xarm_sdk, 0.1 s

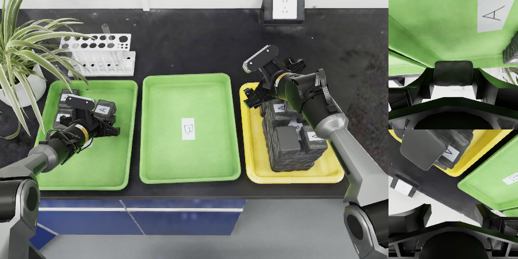R 479 -155 224, 65 18 -74, -54 80 -28, 80. L 453 288 80, 75 -15 -64, 21 98 2, 53. Camera -25 6 896, 48 1 -88, 2 -100 -1
right.set_servo_cartesian([479.1, -155.4, 224.2, -159.4, 37.8, -133.0])
right.set_gripper_position(797)
left.set_servo_cartesian([453.3, 288.4, 79.8, 178.4, 50.3, 166.4])
left.set_gripper_position(523)

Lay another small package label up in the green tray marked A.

right.set_servo_cartesian([480.3, -186.5, 212.7, -166.6, 36.2, -148.4])
right.set_gripper_position(800)
left.set_servo_cartesian([458.2, 332.3, 81.4, 179.3, 47.9, 177.1])
left.set_gripper_position(120)
